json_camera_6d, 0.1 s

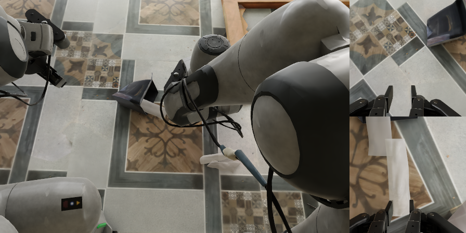R 65 -15 913, -6 40 91, 44 -81 39, 30. L -325 -102 761, 10 26 96, 76 60 -24, 33. Camera 862, 3 -41 -91
{"right": {"position": [0.065, -0.015, 0.913], "rotation": [-0.894, -0.429, 0.129, 0.443, -0.809, 0.386], "gripper": 0.030}, "left": {"position": [-0.325, -0.102, 0.761], "rotation": [0.638, -0.758, 0.138, 0.764, 0.599, -0.242], "gripper": 0.033}}

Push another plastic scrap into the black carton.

{"right": {"position": [0.054, -0.020, 0.922], "rotation": [-0.918, -0.372, 0.135, 0.394, -0.826, 0.402], "gripper": 0.000}, "left": {"position": [-0.325, -0.102, 0.761], "rotation": [0.638, -0.758, 0.137, 0.764, 0.599, -0.242], "gripper": 0.032}}
